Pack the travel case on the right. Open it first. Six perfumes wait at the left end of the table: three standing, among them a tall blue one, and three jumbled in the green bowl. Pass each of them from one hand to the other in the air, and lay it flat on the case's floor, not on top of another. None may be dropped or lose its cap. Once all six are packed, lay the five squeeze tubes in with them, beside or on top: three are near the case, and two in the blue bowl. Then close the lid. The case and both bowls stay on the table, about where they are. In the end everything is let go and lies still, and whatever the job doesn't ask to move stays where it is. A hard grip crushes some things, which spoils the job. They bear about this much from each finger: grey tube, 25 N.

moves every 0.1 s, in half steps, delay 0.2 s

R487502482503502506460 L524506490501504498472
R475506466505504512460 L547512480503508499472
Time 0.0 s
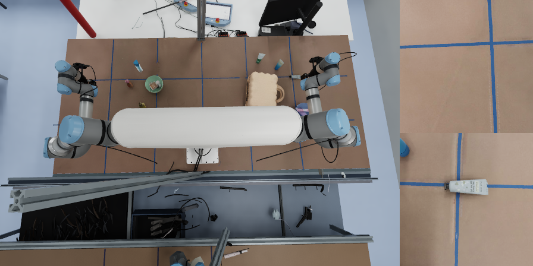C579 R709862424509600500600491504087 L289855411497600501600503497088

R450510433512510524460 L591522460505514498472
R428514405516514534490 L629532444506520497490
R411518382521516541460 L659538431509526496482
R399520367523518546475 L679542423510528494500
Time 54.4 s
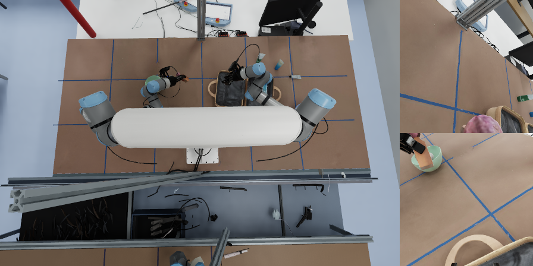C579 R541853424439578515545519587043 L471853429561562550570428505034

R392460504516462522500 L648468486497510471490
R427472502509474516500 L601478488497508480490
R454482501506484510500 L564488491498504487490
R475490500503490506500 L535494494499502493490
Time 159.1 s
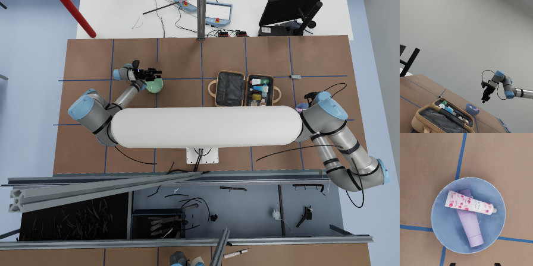C579 R708862359532595499591470530046 L430831424600500501501450413057

R547524523495406497500
R547524523496406498500
R548524521496406498500
R548526521496406498500
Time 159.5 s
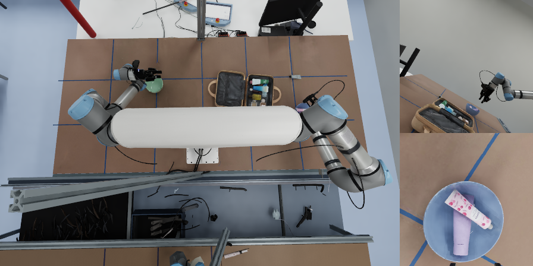C579 R713865362531595509572470563046 L430831424600500501501450413057

R547526523497406496500
R544524523497408496500
R542524523497410496500
R537520520496424498500
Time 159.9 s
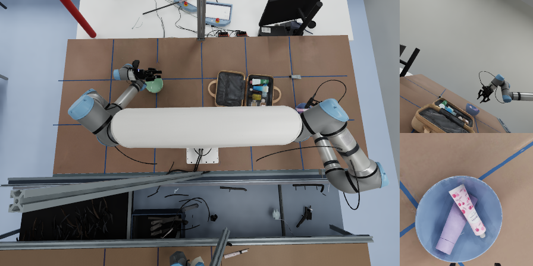C579 R719868365526595519542471586046 L430831424600500501501450413057

R530516516496436498500
R519512510498456499500
R512506507498472499500
R505504503500486500500
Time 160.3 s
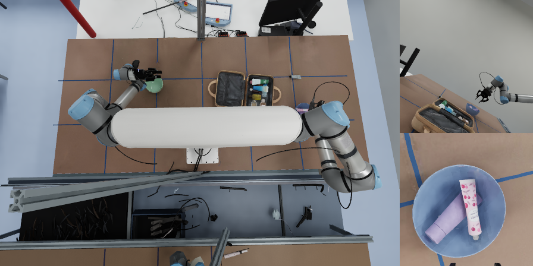C579 R723870367521595525516472595046 L430831424600500501501450413057

R504502502500492500500
hold
hold
hold
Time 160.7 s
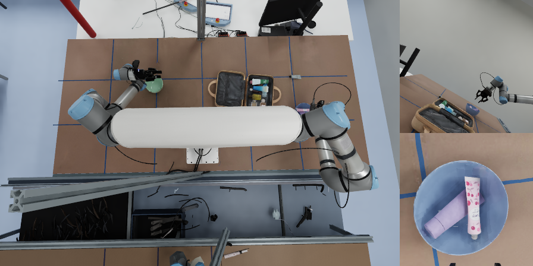C579 R724871367519595526507472596046 L430831424600500501501450413057

hold
hold
hold
R496502500497512501500
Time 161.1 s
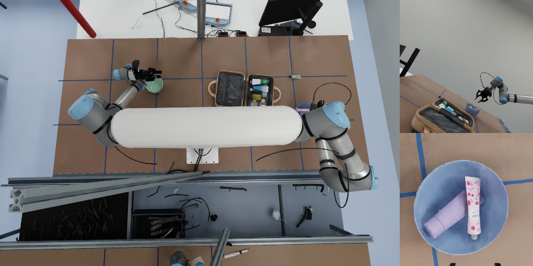C579 R724871367518595526507472596046 L430831424600500501501450413057

R492506498495522502500
R484512496490542506500
R477516497485558508500
R473520495481572510500
R467522494480582512500
R465524493477588513500
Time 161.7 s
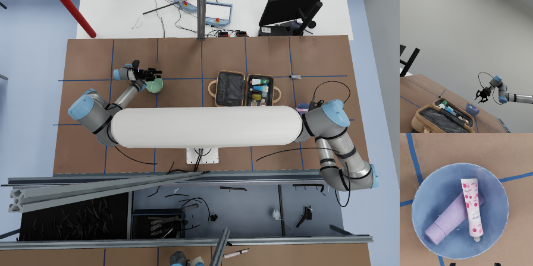C579 R723873367520596518525477594046 L430831424600500501501450413057

R465524493477590513500
R464524492477592513500
R464524492477592513500
R465526493477590513500
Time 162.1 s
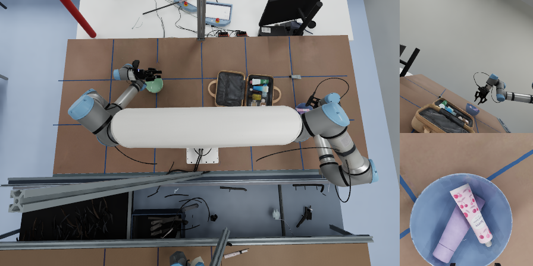C579 R719875366519598504554486583046 L430831424600500501501450413057

R466528491477588513500
R475542491481570510500
R483556489486552506500
R491548491491532504500
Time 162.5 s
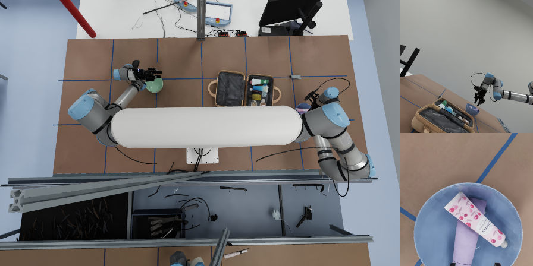C579 R715879365511599487584498555046 L430831424600500501501450413057

R495536493495518502500
R497520496497510501500
R499510497
R498504499
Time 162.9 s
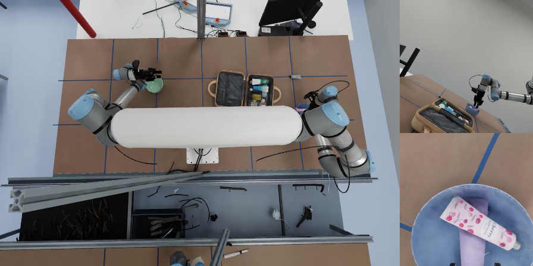C579 R714884364508598483590501544046 L430831424600500501501450413057

hold
hold
hold
hold
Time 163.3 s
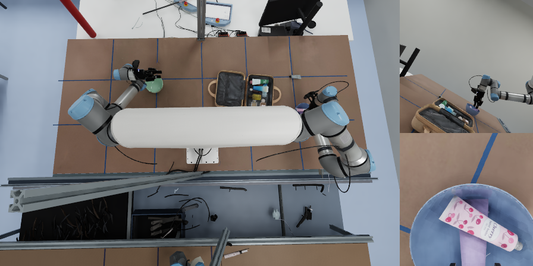C579 R714885364507598482591501542046 L430831424600500501501450413057

R502516496
R504532493
R505544491
R505550491
R503548490
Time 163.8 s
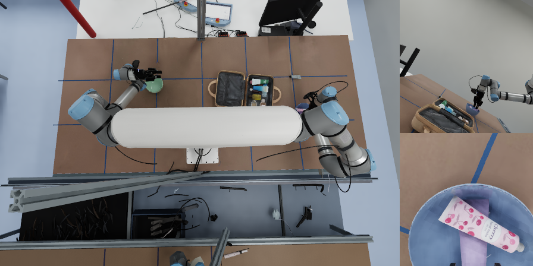C579 R714887364507598482591501542046 L430831424600500501501450413057

R503546490
R503534495
R502522496
R501512498
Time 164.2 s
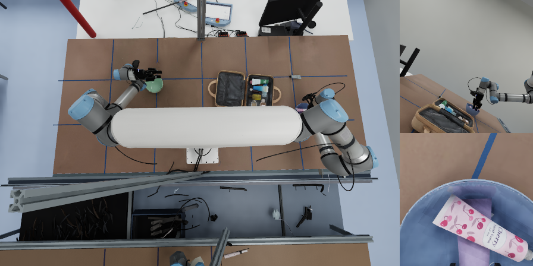C579 R714893363507598482591501542046 L430831424600500501501450413057

R501506498
hold
hold
hold
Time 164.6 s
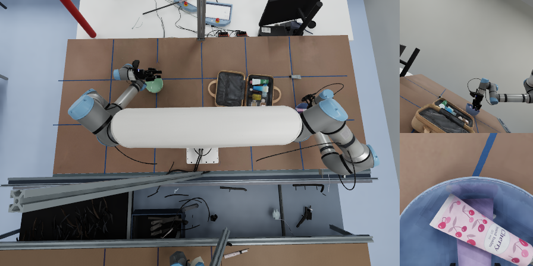C579 R714894362507598482591501542046 L430831424600500501501450413057

R503500499500498500460
R503500499500500500460
R502500501500500500460
hold
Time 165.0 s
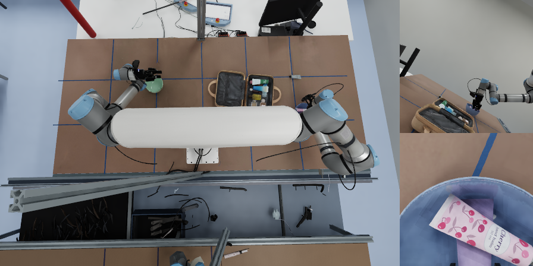C579 R714895362507598482591501542046 L430831424600500501501450413057

R500500500500500500464
R500500500500500500466
R500500500500500500466
R500500500500500500466
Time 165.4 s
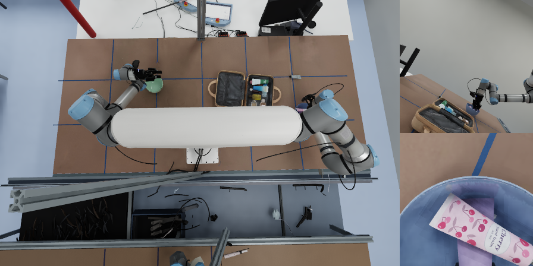C579 R714895362507598482591501542034 L430831424600500501501450413057

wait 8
R496484500
R493468501
R491454500
R489444499
R489438499
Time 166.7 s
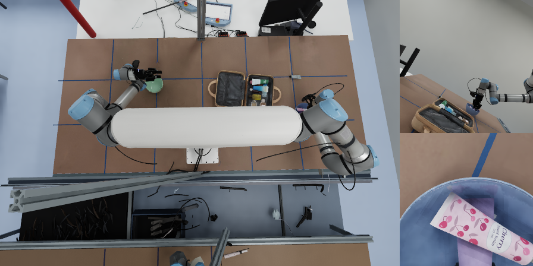C579 R714893363507598482591501542034 L430831424600500501501450413057

R489436499
R491414500
R491394500
R450394514502484501490
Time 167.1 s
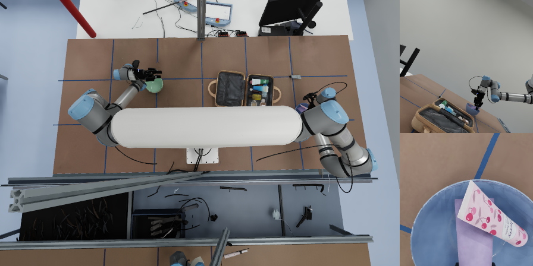C579 R713885363507598482591501542034 L430831424600500501501450413057

R407400525503468504490
R360428541504450505490
R325454552506438506490
R303476560506430506490
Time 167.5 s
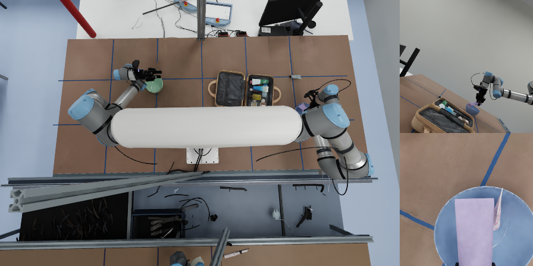C579 R708874364508598483588501547034 L430831424600500501501450413057

R289488564505426507490
R281496567507424508490
R278498568507422508490
R276500567507422508490
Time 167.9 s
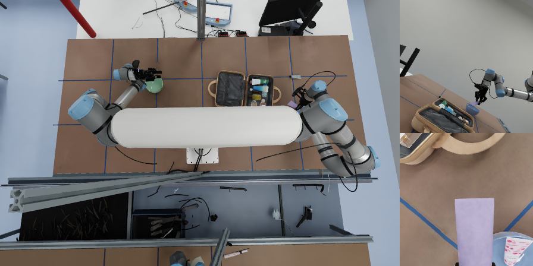C579 R683870372510599488569502572034 L430831424600500501501450413057

R276500567507422508490
R282500565507424508490
R287500564505424507490
R317500554506436506490
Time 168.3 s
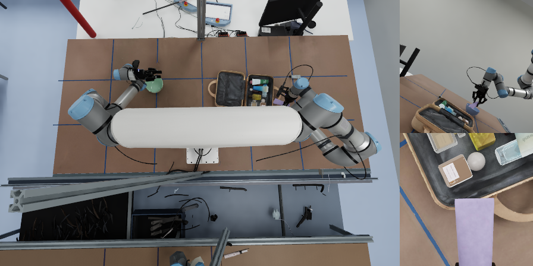C579 R660870380510599493546501589034 L430831424600500501501450413057

R345500544504446505490
R394500530503462504490
R432500518501476503490
R461500509501488503490
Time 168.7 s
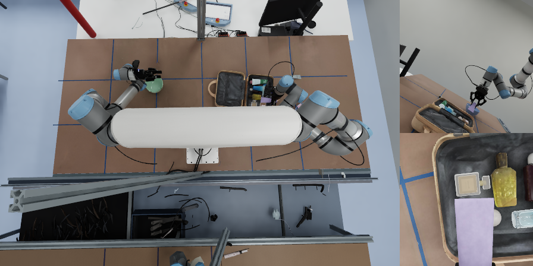C579 R637870387508600498520500598034 L430831424600500501501450413057

R480500503502494501490
R490498502
R495498502
R496498500
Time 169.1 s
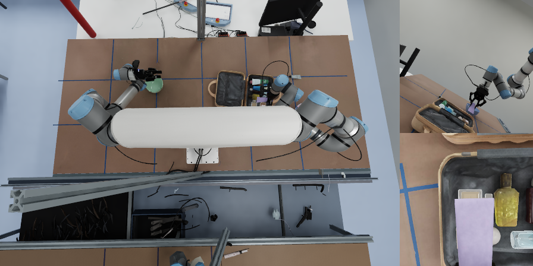C579 R631871388508600499513500599034 L430831424600500501501450413057

hold
hold
hold
hold
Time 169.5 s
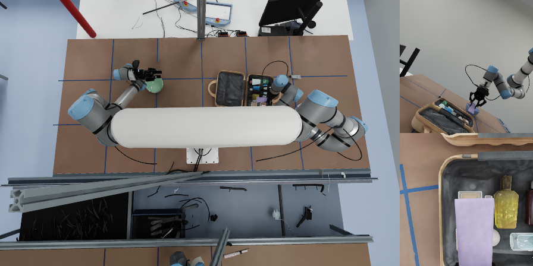C579 R630870388507600500512499599034 L430831424600500501501450413057

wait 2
R492520498
R480540499
R468570497
R456594497
R462606498
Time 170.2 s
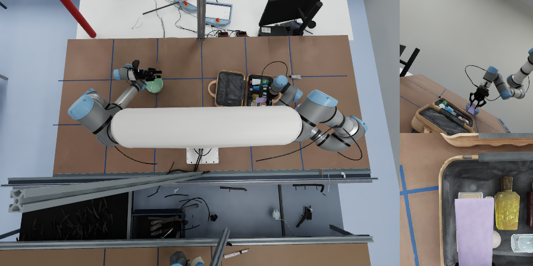C579 R629873388507600500513499599034 L430831424600500501501450413057

R470610497
R480600499
R488588501
R493572501
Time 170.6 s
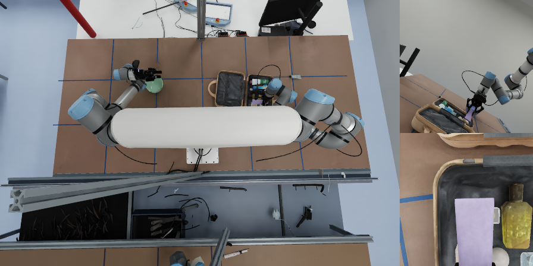C579 R625884388507600500513499599034 L430831424600500501501450413057

R497558501
R497540501
R499526502
R499514502
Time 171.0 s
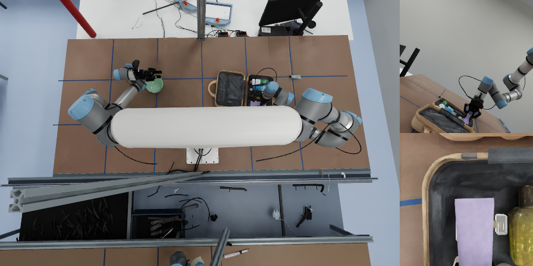C579 R624894388507600500513499599034 L430831424600500501501450413057

R499508502
R499504502
hold
hold
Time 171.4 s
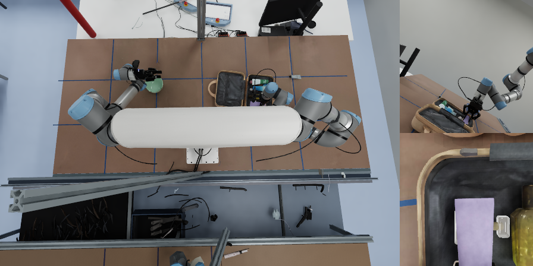C579 R624895388507600500513499599034 L430831424600500501501450413057

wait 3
R500500500500500500514
R501500498500500500508
R501500498500500500508
R501500498500500500508
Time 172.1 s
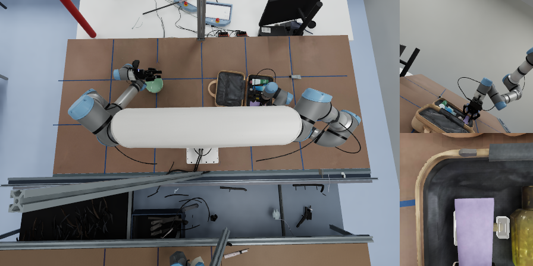C579 R624895388507600500513499599034 L430831424600500501501450413057

R501472498500500500508
R501444498
R508408498500512500500
R516380495503522499500
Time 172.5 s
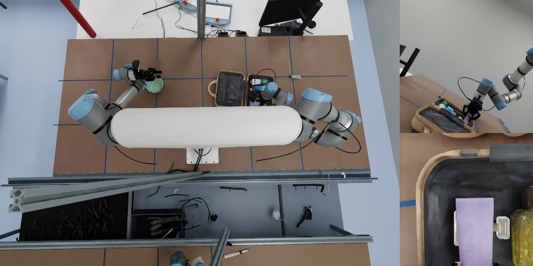C579 R624894388507600500512499599042 L430831424600500501501450413057

R533396488508546498500
R550418483511566497500
R561444478514584496500
R570460476516594495500
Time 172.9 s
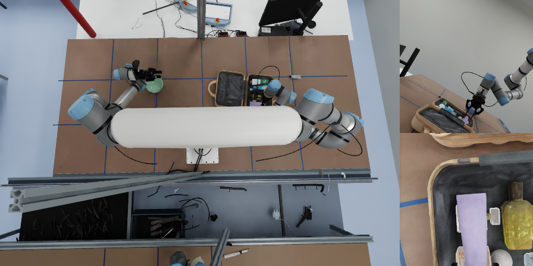C579 R626882387508600501524497597042 L430831424600500501501450413057

R572470475519598494500
R573474473519600494500
R575476474519602494500
R574478471519602494500
